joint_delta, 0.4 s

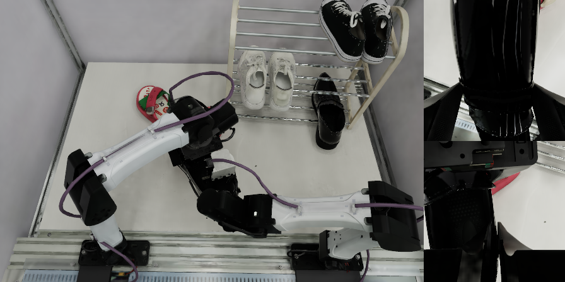R joints 81 83 52 -6 62 30, 189 16 194, 93 25 -29, 28 -96 8, 7. L joints -53 99 97 -82 -28 -76, 238 82 209, 42 21 -88, 42 -91 -1, 84. Camera -170 26 975, 50 1 -86, 2 -100 0

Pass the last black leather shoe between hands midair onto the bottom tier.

R501501500498505508493 L500500497502500500503
